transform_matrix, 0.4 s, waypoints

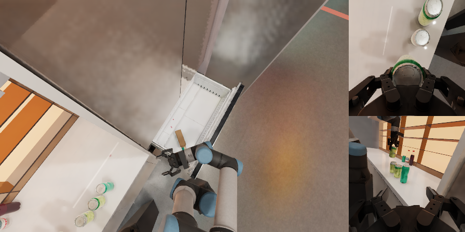R 288 -105 449, 14 97 -19, 97 -10 21, 85. L 209 511 480, 0 0 -100, -68 -73 1, 62. Camera 233 -170 1432, 27 -13 -95, -46 -89 0
right matrix: -0.179 0.973 0.144 0.288 0.219 -0.104 0.970 -0.105 0.959 0.205 -0.194 0.449; gripper: 0.085
left matrix: 0.730 -0.683 -0.005 0.209 -0.683 -0.730 -0.003 0.511 -0.002 0.005 -1.000 0.480; gripper: 0.062

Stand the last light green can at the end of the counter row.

right matrix: -0.180 0.973 0.144 0.288 0.219 -0.103 0.970 -0.105 0.959 0.206 -0.194 0.449
left matrix: 0.730 -0.683 -0.011 0.184 -0.683 -0.730 -0.006 0.498 -0.004 0.012 -1.000 0.350; gripper: 0.048
